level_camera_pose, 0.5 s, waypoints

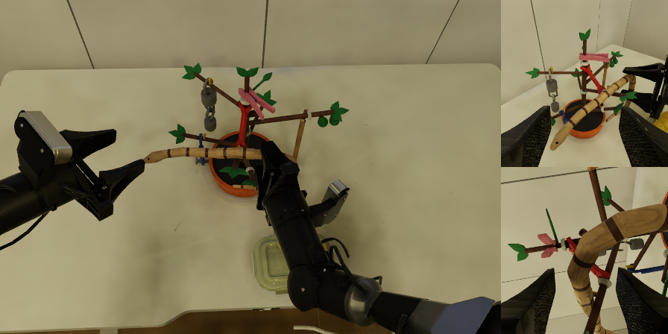R 44 640 384, -30 9 95, -10 99 -13, 54. L -159 536 330, 70 31 65, 68 -1 -73, 60. Camera 855, 2 86 50, 100 -3 0
R511660346470509595490599487054 L460634333570531565568499427060

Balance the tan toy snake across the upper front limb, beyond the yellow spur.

R513659341471509595491599488056
